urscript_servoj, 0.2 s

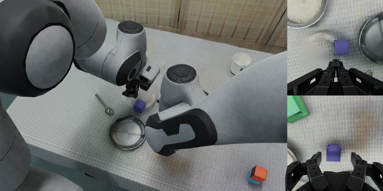R joints 9 7 28 -150 -9 155 99, 341 18 68, 0 -1 -100, -99 16 0, 62. L joints 1 9 -8 -145 3 155 46, 456 186 67, 0 0 -100, -98 19 0, 1. Camera -5 1 812, 52 17 -84, 32 -95 1
servoj([0.1554, 0.1183, 0.4910, -2.6128, -0.1510, 2.7094, 1.7215]) # right
rq_move(70) # right
servoj([0.0195, 0.1651, -0.1472, -2.5392, 0.0471, 2.7032, 0.8080]) # left
rq_move(251) # left

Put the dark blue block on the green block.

servoj([0.1590, 0.1280, 0.4858, -2.6077, -0.1597, 2.7124, 1.7285]) # right
rq_move(69) # right
rq_move(255) # left
